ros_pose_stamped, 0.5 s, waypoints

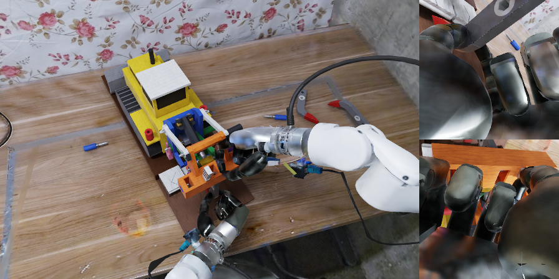R 407 -38 227, -9 80 -59, -98 2 18, 0, tips 56 -149 234, 55 -156 234, 48 -134 149, 70 -130 139, 78 -143 115. L 441 -36 60, 98 0 -21, 1 -100 7, 10, tips -21 146 234, -23 164 234, -7 147 143, 14 148 139, 24 161 123. Camera 64 92 893, 54 -16 -83, -29 -96 0
right_pose: {position: {x: 0.4068, y: -0.0377, z: 0.2270}, orientation: {x: -0.594, y: 0.664, z: 0.370, w: 0.264}}
right_gripper: {position: 0.0000}
right_thumb: {thumb_x: 0.0557, thumb_y: -0.1494, thumb_z: 0.2340}
right_index: {index_x: 0.0550, index_y: -0.1564, index_z: 0.2336}
right_middle: {middle_x: 0.0483, middle_y: -0.1340, middle_z: 0.1492}
right_ring: {ring_x: 0.0703, ring_y: -0.1301, ring_z: 0.1391}
right_little: {little_x: 0.0783, little_y: -0.1429, little_z: 0.1154}
left_pose: {position: {x: 0.4407, y: -0.0356, z: 0.0600}, orientation: {x: 0.778, y: 0.026, z: 0.627, w: 0.021}}
left_gripper: {position: 0.0103}
left_thumb: {thumb_x: -0.0213, thumb_y: 0.1463, thumb_z: 0.2338}
left_index: {index_x: -0.0227, index_y: 0.1644, index_z: 0.2339}
left_middle: {middle_x: -0.0068, middle_y: 0.1475, middle_z: 0.1427}
left_ring: {ring_x: 0.0138, ring_y: 0.1482, ring_z: 0.1391}
left_little: {little_x: 0.0242, little_y: 0.1612, little_z: 0.1227}

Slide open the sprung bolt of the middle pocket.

right_gripper: {position: 0.0005}
right_thumb: {thumb_x: 0.0555, thumb_y: -0.1489, thumb_z: 0.2344}
right_index: {index_x: 0.0550, index_y: -0.1566, index_z: 0.2337}
right_ring: {ring_x: 0.0702, ring_y: -0.1301, ring_z: 0.1390}
left_pose: {position: {x: 0.4414, y: -0.0333, z: 0.0581}, orientation: {x: 0.779, y: 0.027, z: 0.626, w: 0.019}}
left_gripper: {position: 0.0000}
left_thumb: {thumb_x: -0.0214, thumb_y: 0.1461, thumb_z: 0.2340}
left_index: {index_x: -0.0227, index_y: 0.1646, index_z: 0.2340}
left_middle: {middle_x: -0.0068, middle_y: 0.1475, middle_z: 0.1426}
